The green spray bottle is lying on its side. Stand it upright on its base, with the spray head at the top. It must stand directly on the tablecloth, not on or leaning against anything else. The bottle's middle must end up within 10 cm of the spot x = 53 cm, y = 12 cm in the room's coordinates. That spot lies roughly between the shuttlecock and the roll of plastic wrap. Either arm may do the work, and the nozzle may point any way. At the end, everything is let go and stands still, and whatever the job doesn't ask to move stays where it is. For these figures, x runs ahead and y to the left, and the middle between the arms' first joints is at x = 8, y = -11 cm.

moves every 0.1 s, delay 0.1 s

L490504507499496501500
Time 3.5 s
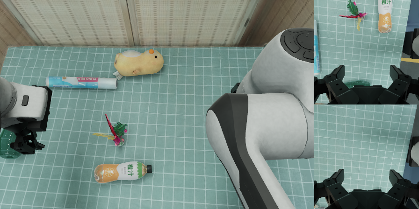C569 R547647294502600498504497400085e551560178 L420646290500600498503498400085e426559176

L480508514497491503500
L472511520496489504500
L473511522496488504500
L477508518497489503500
L477510517496489503500
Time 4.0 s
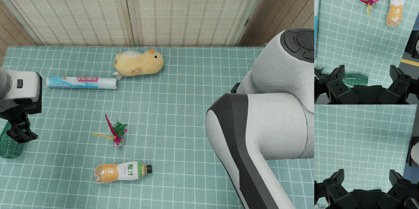C569 R547647294502600498504497400085e551560178 L410651297496600493521494402085e427555188

L475512518496488504500
L477511517496490504500
L478511517496489503500
L476511516496487504500
L479510514496490503500
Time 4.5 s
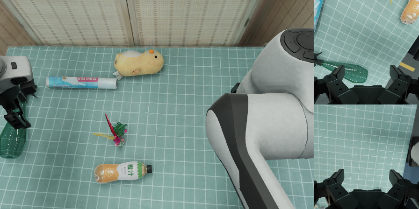C569 R547647294502600498504497400085e551560178 L396657306492598483545489411085e425552207

L480512514496490503500
L478512515496487504500
L480511513496490504500
L481513514496490503500
L480513513496486504500
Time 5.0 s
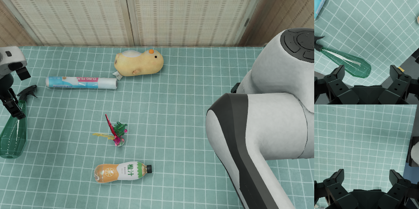C569 R547647294502600498504497400085e551560178 L387664313490597476561486422085e421553222

L481510511496490503500
L481514512496490503500
L481514512495486505500
L484511509496491503500
L483514511496490503500
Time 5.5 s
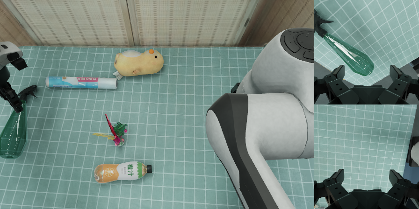C569 R547647294502600498504497400085e551560178 L377671318490594467577486438085e416558237

L483514511496485504500
L476521513494483504500
L477526514494484504500
L481522512494484505500
L482519511494483505500
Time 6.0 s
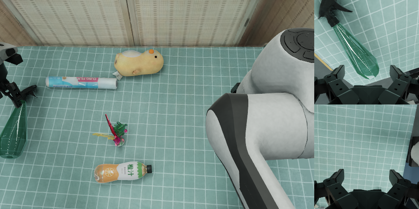C569 R547647294502600498504497400085e551560178 L365682324494589455594489466085e409569255

L482522510494483504500
L484524509495484504500
L491513506497491502500
L494509504498492502500
L494509503497490503500
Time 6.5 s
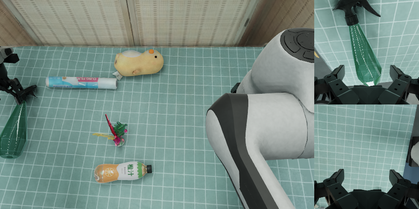C569 R547647294502600498504497400085e551560178 L359691328499585448599494489085e404580266

L491516503496491502500
L494514504497494501500
L496507503499495501500
L497503501499495501500
L497506501499495501500
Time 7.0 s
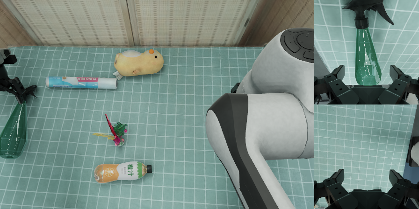C569 R547647294502600498504497400085e551560178 L356697328503583445600498502085e402586270

L497508502498495501500
L497507502498496501500
L497506502499496501500
L498504501499497501500
L499502500
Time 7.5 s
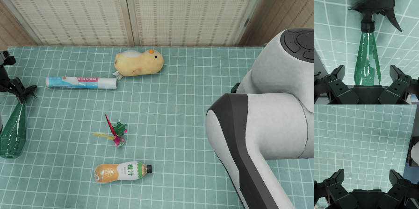C569 R547647294502600498504497400085e551560178 L354700329506582443600500510085e401590273

hold
hold
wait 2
L502511490
L505521480501501499500
L504520482
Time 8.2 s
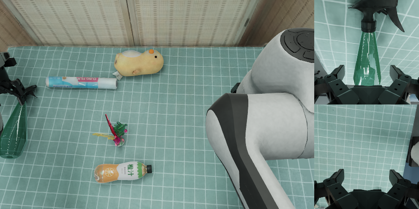C569 R547647294502600498504497400085e551560178 L355703327506581442599500510085e401591273

L502516486
L500513490
L501518487
L501516488
L500510493
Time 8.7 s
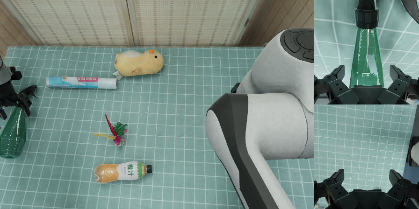C569 R547647294502600498504497400085e551560178 L356712319506582443600499510085e401589272

L500508494
L500507495
L500507495
L500505497
L500505497
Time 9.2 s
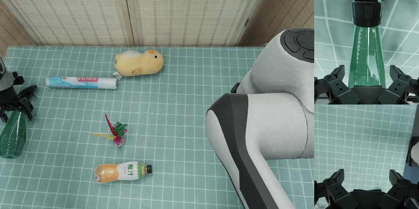C569 R547647294502600498504497400085e551560178 L356716316506582443600499510085e401589272

L499506496
L499503498500501501460
L499500500500501501460
L500498502500500500460
L500499500500500500460
